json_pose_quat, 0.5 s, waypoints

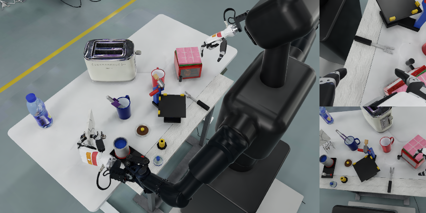R 343 -278 200, -17 62 -77, 96 27 0, 74, tips -15 85 204, -18 180 213, -23 117 143, -43 121 142, -62 127 142. L 507 383 140, 76 -65 0, 65 76 3, 9, tips 1 131 181, 6 167 181, 14 135 130, 34 139 128, 53 146 128. Camera -84 644 1135, 37 -46 -81, -78 -63 0
{"right": {"position": [0.343, -0.278, 0.200], "rotation": [0.271, -0.569, -0.749, -0.205], "gripper": 0.074, "thumb": [-0.015, 0.085, 0.204], "index": [-0.018, 0.180, 0.213], "middle": [-0.023, 0.117, 0.143], "ring": [-0.043, 0.121, 0.142], "little": [-0.062, 0.127, 0.142]}, "left": {"position": [0.507, 0.383, 0.140], "rotation": [0.666, 0.252, 0.661, -0.235], "gripper": 0.009, "thumb": [0.001, 0.131, 0.181], "index": [0.006, 0.167, 0.181], "middle": [0.014, 0.135, 0.130], "ring": [0.034, 0.139, 0.128], "little": [0.053, 0.146, 0.128]}}

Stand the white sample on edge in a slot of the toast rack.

{"right": {"position": [0.342, -0.277, 0.200], "rotation": [0.272, -0.568, -0.749, -0.205], "gripper": 0.072, "thumb": [-0.015, 0.084, 0.204]}, "left": {"position": [0.504, 0.378, 0.130], "rotation": [0.661, 0.241, 0.666, -0.248], "gripper": 0.000, "little": [0.053, 0.146, 0.127]}}
